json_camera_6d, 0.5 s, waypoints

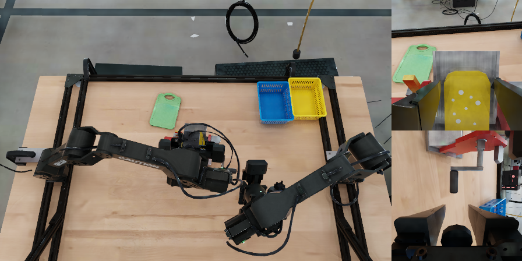R 142 138 942, -17 -37 91, 8 -93 -36, 35. L -3 19 948, 10 -54 84, 99 9 -6, 50. Camera 1028, -1 -41 -91
{"right": {"position": [0.142, 0.138, 0.942], "rotation": [-0.982, -0.011, -0.188, 0.079, -0.930, -0.358], "gripper": 0.035}, "left": {"position": [-0.003, 0.019, 0.948], "rotation": [0.045, -0.838, -0.543, 0.994, 0.092, -0.060], "gripper": 0.050}}

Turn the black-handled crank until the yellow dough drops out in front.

{"right": {"position": [0.142, 0.138, 0.942], "rotation": [-0.983, -0.001, -0.182, 0.068, -0.930, -0.361], "gripper": 0.036}, "left": {"position": [-0.007, 0.029, 0.922], "rotation": [0.040, -0.835, -0.549, 0.994, 0.090, -0.064], "gripper": 0.052}}
